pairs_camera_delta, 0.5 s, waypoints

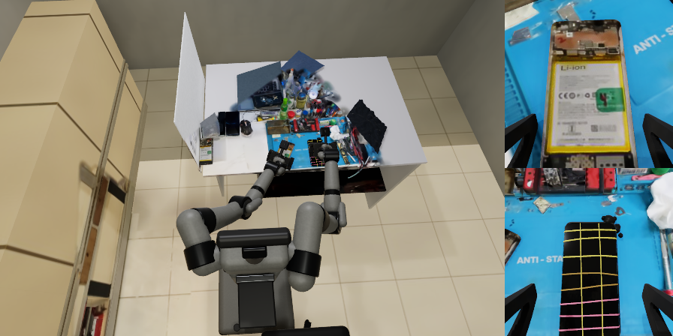R 345 -106 1416, -2 -22 98, 100 -5 1, 89. L 160 -58 1487, 30 -25 92, 91 37 -20, 89. Camera 1315, -1 -46 -89

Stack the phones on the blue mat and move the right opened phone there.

R: position x=+0 y=+0 z=+0 grip=+1 | L: position x=-6 y=-9 z=-36 rotation rx=-0.3 ry=+0.0 rz=-0.3 grip=+1
